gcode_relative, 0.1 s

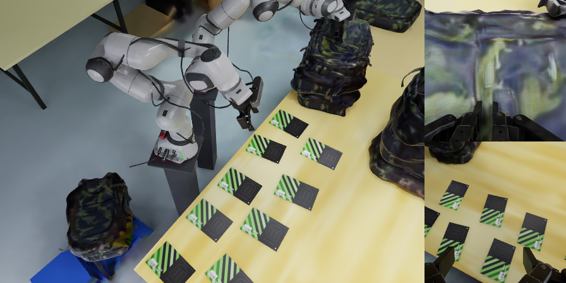R 349 -303 537, 48 1 -88, -1 -100 -2, 88. L 728 572 311, 39 -8 -92, -19 -98 0, 17. Camera 411 -1104 1517, -17 56 -81, 97 24 -4

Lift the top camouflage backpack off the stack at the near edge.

T2 G91 G1 X0.0 Y0.0 Z16.4 A0.0 B0.0 C0.0 S0.4
